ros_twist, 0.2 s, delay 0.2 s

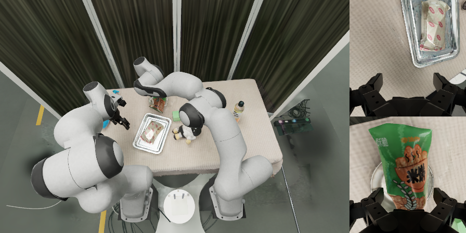R 605 142 63, -3 -22 -97, -20 -95 23, 85. L 330 329 172, -11 -18 -98, -47 -86 21, 85. Camera -160 25 1168, 48 0 -88, -2 -100 -1

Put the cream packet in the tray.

right_twist: {linear: {x: 0.005, y: 0.021, z: 0.095}, angular: {x: 0.00, y: 0.00, z: 0.00}}
right_gripper: {position: 0.085}
left_twist: {linear: {x: 0.000, y: 0.000, z: 0.000}, angular: {x: 0.00, y: 0.00, z: 0.00}}
left_gripper: {position: 0.085}
